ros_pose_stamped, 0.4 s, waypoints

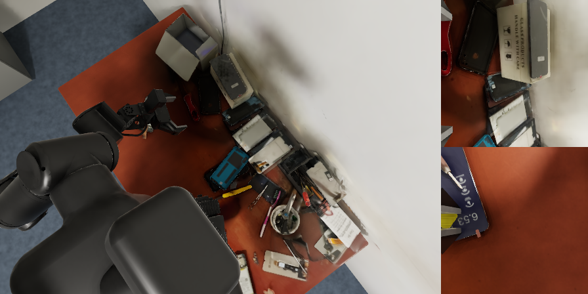R 92 21 22, -9 4 -99, 42 91 0, 17. L 241 324 139, 76 -24 -61, -25 -97 6, 107. Camera 187 28 1048, 10 13 -99, 81 -59 0
right_pose: {position: {x: 0.0921, y: 0.0205, z: 0.0223}, orientation: {x: -0.212, y: -0.976, z: -0.012, w: 0.050}}
right_gripper: {position: 0.0172}
left_pose: {position: {x: 0.2412, y: 0.3242, z: 0.1391}, orientation: {x: 0.890, y: -0.103, z: 0.437, w: 0.082}}
left_gripper: {position: 0.1066}

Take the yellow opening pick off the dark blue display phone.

right_pose: {position: {x: 0.0975, y: 0.0168, z: 0.0310}, orientation: {x: -0.212, y: -0.976, z: -0.012, w: 0.050}}
right_gripper: {position: 0.0051}
